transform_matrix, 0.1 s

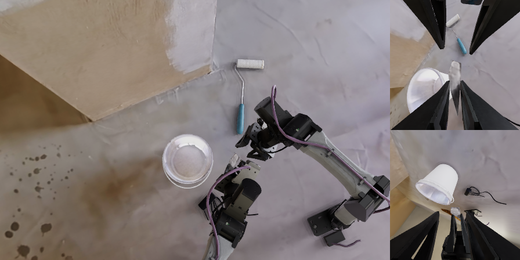R 342 -76 228, 0 61 -79, -84 -44 -33, 46. L 303 -16 215, 63 -32 -71, -71 -61 -36, 18. Camera 292 116 1273, 16 -7 -98, -40 -92 0
right matrix: 0.549 -0.836 -0.001 0.342 -0.662 -0.436 0.610 -0.076 -0.510 -0.334 -0.793 0.228; gripper: 0.046
left matrix: 0.313 -0.710 0.630 0.303 -0.728 -0.606 -0.320 -0.016 0.609 -0.359 -0.707 0.215; gripper: 0.018

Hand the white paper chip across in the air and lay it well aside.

right matrix: 0.541 -0.841 -0.014 0.340 -0.663 -0.437 0.607 -0.077 -0.517 -0.319 -0.794 0.227; gripper: 0.045
left gripper: 0.013
